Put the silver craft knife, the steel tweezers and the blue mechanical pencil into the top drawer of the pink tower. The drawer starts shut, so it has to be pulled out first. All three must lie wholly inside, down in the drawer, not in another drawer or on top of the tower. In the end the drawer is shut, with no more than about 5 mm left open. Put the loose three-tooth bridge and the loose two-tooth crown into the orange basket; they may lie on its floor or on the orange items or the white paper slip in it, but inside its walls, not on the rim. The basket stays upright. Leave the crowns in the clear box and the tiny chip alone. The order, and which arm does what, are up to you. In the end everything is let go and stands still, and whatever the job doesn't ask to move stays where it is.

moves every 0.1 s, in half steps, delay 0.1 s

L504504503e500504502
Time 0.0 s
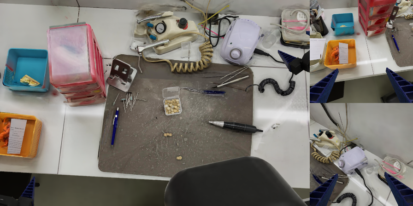C576 R598722352454557567582500557103e621700245 L408726259517560579598497482104e433673152

L515512508501502496500e499514506
L532524516499506490500e496530514
L549536525498510486500e493544523
L566544535498514484500e494554531
L585550543498518482500e493564541
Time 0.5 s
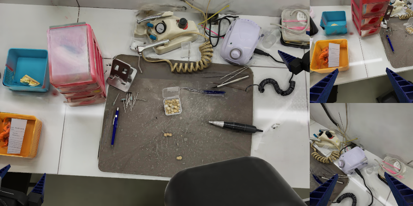C576 R598722352454557567582500557103e621700245 L418733264527559576596488475104e432681157

L604554552497522479500e493572554
L623554559497528477500e493576566
L641548561495534479500e494576578
L656542559492538483500e496574590
L668534556494544487500e501570603
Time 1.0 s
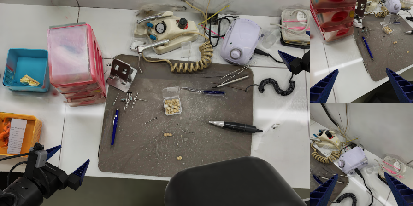C576 R598722352454557567582500557103e621700245 L450747278556556562583470452104e431698175

L673528547493550491500e503564613
L673520537492554497500e506552624
L664516526493556505500e509540628
L652514512496558514500e515528631
L633512501497558522500e519516630
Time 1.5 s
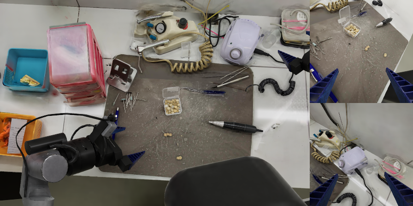C576 R598722352454557567582500557103e621700245 L493753285576560525552467421104e433710204

L611514496498554528500e524504628
L587514495504552535500e526492622
L563516494507548539500e529482615
L540514501509542541500e531476605
L521514507510536544500e532470595
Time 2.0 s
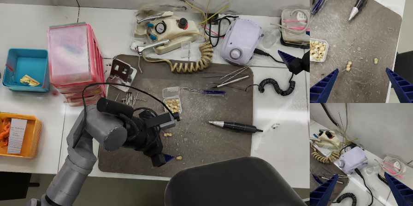C576 R598722352454557567582500557103e621700245 L513758284556583496522481404104e439709234

L508510515515532542500e530466583
L497506520515528538500e527466570
L491502521514520534500e525470556
L489500521512514528500e521474543
L492498517510512519500e516480530
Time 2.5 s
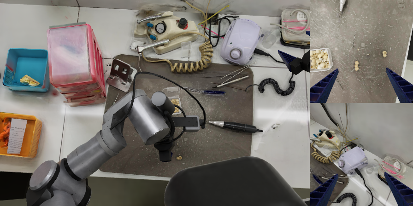C576 R598722352454557567582500557103e621700245 L512759289526597498504497400104e445702251

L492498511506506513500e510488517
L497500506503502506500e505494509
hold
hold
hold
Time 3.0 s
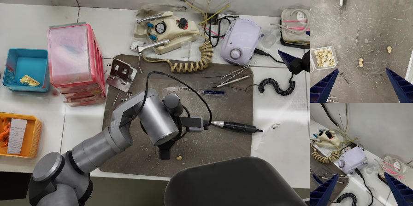C576 R598722352454557567582500557103e621700245 L511759290520598500502500400104e447700254

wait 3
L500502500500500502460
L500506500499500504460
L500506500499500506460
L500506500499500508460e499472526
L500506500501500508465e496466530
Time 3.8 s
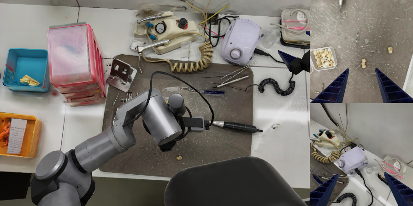C576 R598722352454557567582500557103e621700245 L512760290517598499502499400043e448699256

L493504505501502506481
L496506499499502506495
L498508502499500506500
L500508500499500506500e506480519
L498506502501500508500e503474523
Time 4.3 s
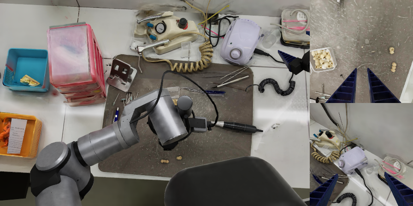C576 R598722352454557567582500557103e621700245 L512762290512599499502499400024e449695260

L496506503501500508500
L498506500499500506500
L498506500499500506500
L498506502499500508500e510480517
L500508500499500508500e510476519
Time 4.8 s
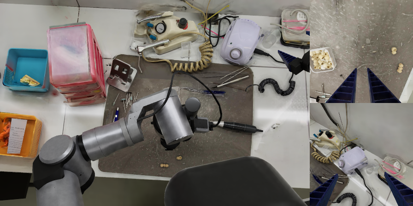C576 R598722352454557567582500557103e621700245 L511763290507600500502500400024e451692263

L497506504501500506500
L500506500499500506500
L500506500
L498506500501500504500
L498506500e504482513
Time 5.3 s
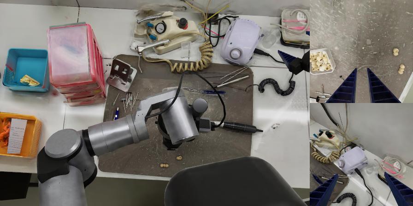C576 R598722352454557567582500557103e621700245 L511765291502600500502500400024e454688266

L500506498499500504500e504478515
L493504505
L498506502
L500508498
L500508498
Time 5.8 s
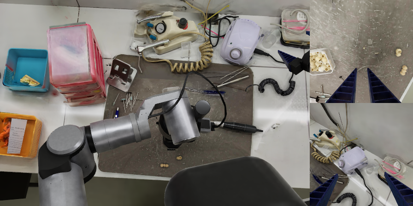C576 R598722352454557567582500557103e621700245 L511766291500600500502500400024e455686267

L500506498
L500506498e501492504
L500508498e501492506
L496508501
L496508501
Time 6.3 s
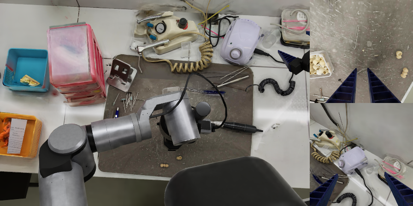C576 R598722352454557567582500557103e621700245 L511768291500600500502500400024e455686268

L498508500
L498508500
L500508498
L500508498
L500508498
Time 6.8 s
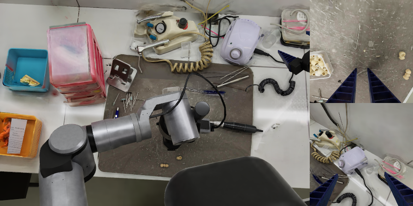C576 R598722352454557567582500557103e621700245 L511769291500600500502500400024e455686267

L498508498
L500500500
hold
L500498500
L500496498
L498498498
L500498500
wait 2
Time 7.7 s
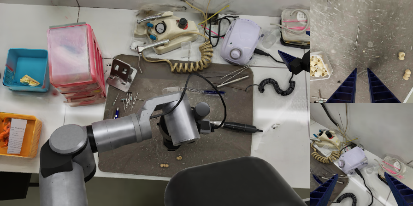C576 R598722352454557567582500557103e621700245 L511769291500600500502500400024e455686267

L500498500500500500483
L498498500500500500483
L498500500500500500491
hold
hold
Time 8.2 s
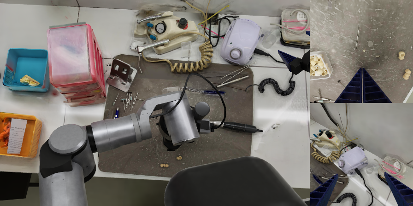C576 R598722352454557567582500557103e621700245 L511769291500600500502500400004e454686268

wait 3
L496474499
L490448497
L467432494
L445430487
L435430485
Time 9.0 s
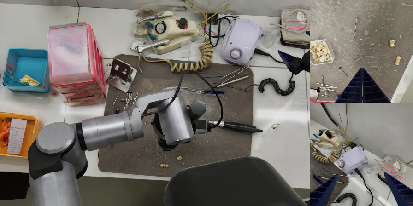C576 R598722352454557567582500557103e621700245 L504757289499600500502500400003e446680268

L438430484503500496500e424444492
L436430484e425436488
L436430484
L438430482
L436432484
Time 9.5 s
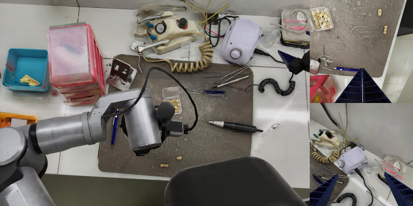C576 R598722352454557567582500557103e621700245 L486739284501600500503500400003e428667264

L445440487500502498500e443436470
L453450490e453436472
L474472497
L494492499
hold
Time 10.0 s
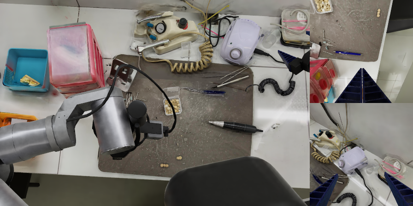C576 R598722352454557567582500557103e621700245 L477730281501600500502500400003e419658258

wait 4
L512516500500500498500e504508503
L541558491501502492500e513528508
L574606473500504484500e525552511
L596632446497508479500e531568512
L603630423495514477500e535570509
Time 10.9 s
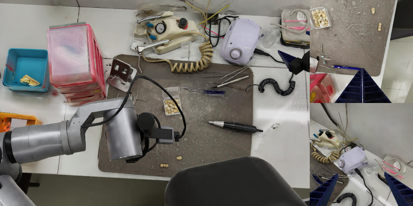C576 R598722352454557567582500557103e621700245 L489744279511599502500502400003e422663260

L590604415495514479500e532560504
L555564435494508485500e520540499
L521526466497504494500e506516497
L501508492
L501502496
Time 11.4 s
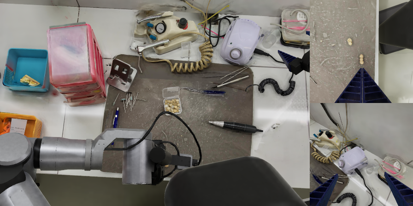C576 R598722352454557567582500557103e621700245 L505761266524597498492500400003e428674261

L498502498
hold
hold
L504508501500498502520
L510512499498498502520
L508512501498498500512
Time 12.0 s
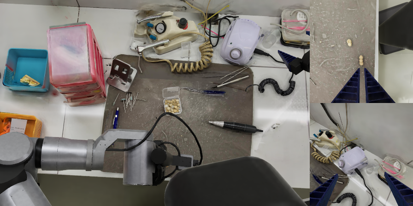C576 R598722352454557567582500557103e621700245 L506762266524597498493500400021e429675261

L506510501
L508510501500496500500
L508510501
L504510501
L502510500
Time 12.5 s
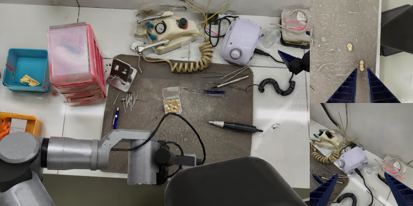C576 R598722352454557567582500557103e621700245 L508764266525597499495500400023e430677262

L500510500
L500510500
L500510500
L500508500
L500508500
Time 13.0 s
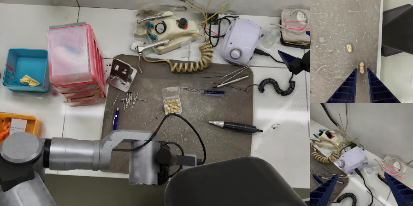C576 R598722352454557567582500557103e621700245 L508766266524597498495500400023e431678262

L502508500
L500508500
L500508500
L500508500
L500508500
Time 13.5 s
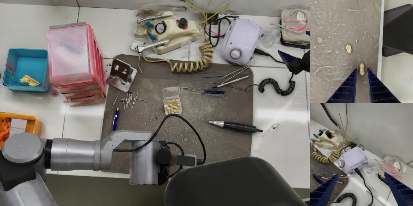C576 R598722352454557567582500557103e621700245 L508768266524597499495500400023e432679261

L498506500
L498506500
L500508500
L500506500500498500483
L500504500500498500483
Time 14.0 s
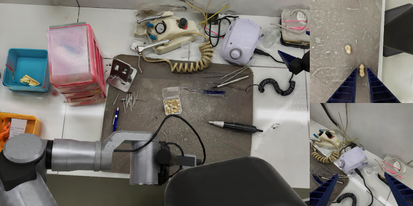C576 R598722352454557567582500557103e621700245 L508769266525597499495500400015e432680261

L498500500500500502492
hold
hold
hold
hold
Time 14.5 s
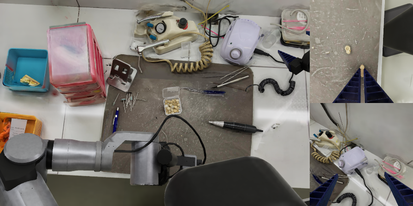C576 R598722352454557567582500557103e621700245 L508769266524597499495500400008e431679261

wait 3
L492474499
L486448498
L472444500
L456454496
L470476498
L494490499
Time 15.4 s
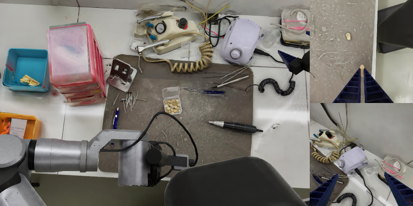C576 R598722352454557567582500557103e621700245 L501759265523597498496499400008e425673260

L502496500
hold
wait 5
L498500502500496500500e496500497
L489502507498486500500e491500493
L474504515494472501500e483498488
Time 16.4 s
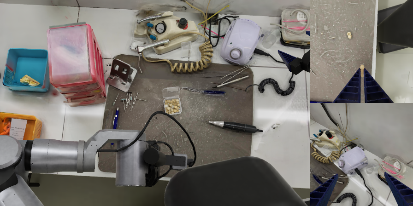C576 R598722352454557567582500557103e621700245 L500758266524597499499499400008e423671258

L459504521491458505500e478496481
L446504527489446507500e475494477
L434504530487438506500e467492472
L421504532485428508500e464488465
L409502530485418508500e463486461
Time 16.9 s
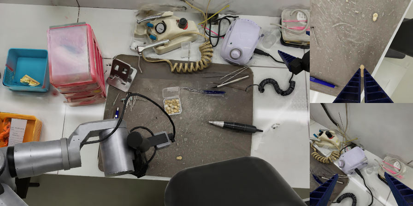C576 R598722352454557567582500557103e621700245 L486759272520598499548490413008e416669252

L399498531485412508500e460482454
L392494526485408510500e462480453
L386490521485404510500e464476451
L381486517485402508500e465472447
L377482512487400510500e467470447
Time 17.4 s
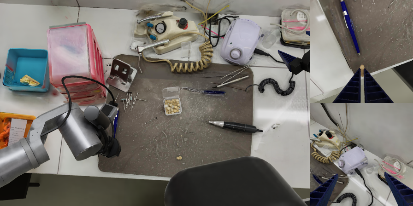C576 R598722352454557567582500557103e621700245 L459756279513599499598487482008e406663240

L378476508489400511500e471468448
L381472503491402509500e475464446
L381466499491406509500e478462449
L388462493493410507500e482462451
L396460492495414507500e486462454
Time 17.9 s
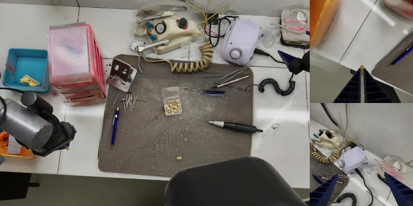C576 R598722352454557567582500557103e621700245 L429748280506600499575496566008e400654227

L404460492497422508500e491464461
L414458491497430508500e494466465
L425460488499438506500e496468469
L437464490499446504500e498472471
L449470491499458504500e499478480
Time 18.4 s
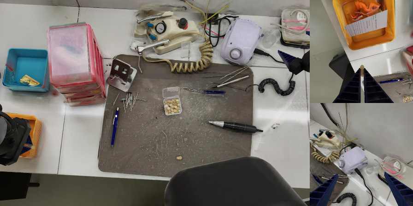C576 R598722352454557567582500557103e621700245 L408737278502600500524500597008e398645218

L463478493499470504500e500484486
L478488495500482502500e501490492
L491498495500492500500e501496496
L496500497
hold
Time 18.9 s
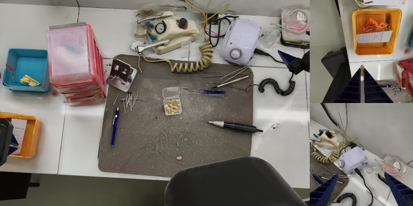C576 R598722352454557567582500557103e621700245 L403734277500600501510499600008e398642216

hold
hold
hold
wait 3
L497512504
L497522508
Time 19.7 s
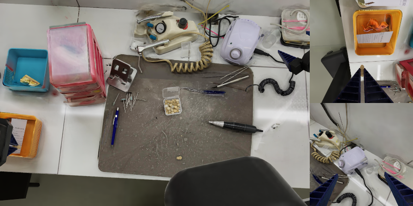C576 R598722352454557567582500557103e621700245 L403734278500600500509500600008e398643216

L495528509
L495528509
L495528509
L495528509500502500500
L494528511
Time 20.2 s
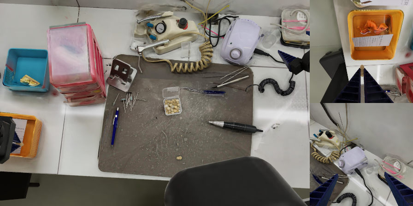C576 R598722352454557567582500557103e621700245 L402741280501600500509500600008e398648219

L492526511
L492526511
L494526511
L494526511
L494526513500502502500
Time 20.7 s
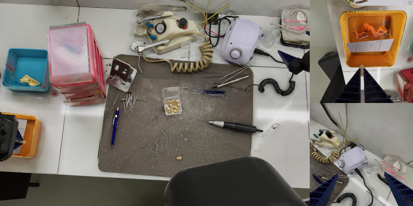C576 R598722352454557567582500557103e621700245 L401748283501600500509500600008e399654222

L495526509
L497526506
L498528502
L498532500
L498532498
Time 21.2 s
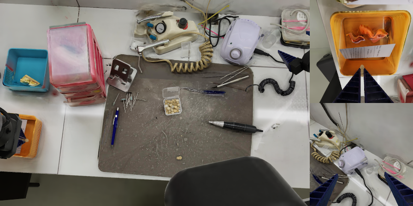C576 R598722352454557567582500557103e621700245 L400755285500600500510500600008e400658225

L498530498
L498530498
L498530500
L498524498
L498516498
